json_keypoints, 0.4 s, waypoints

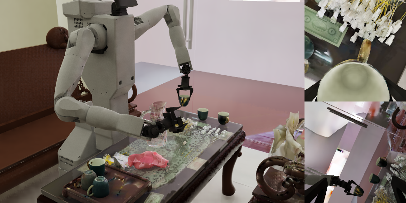R 597 -114 256, 31 94 16, 43 1 -91, 89. L 306 435 132, 18 -39 -90, -89 -46 2, 72. Camera 1363 -1508 912, -53 77 -34, 82 57 0
{"right": {"points": [559.4, -226.6, 236.7, 573.8, -115.0, 305.3, 620.2, -113.6, 206.7]}, "left": {"points": [284.0, 482.3, 239.7, 264.6, 414.0, 132.5, 346.6, 456.0, 130.6]}}

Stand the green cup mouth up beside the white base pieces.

{"right": {"points": [557.8, -225.5, 237.2, 572.6, -113.3, 305.1, 619.0, -113.0, 205.3]}, "left": {"points": [276.4, 487.8, 194.7, 274.6, 432.5, 85.1, 320.9, 456.2, 84.7]}}
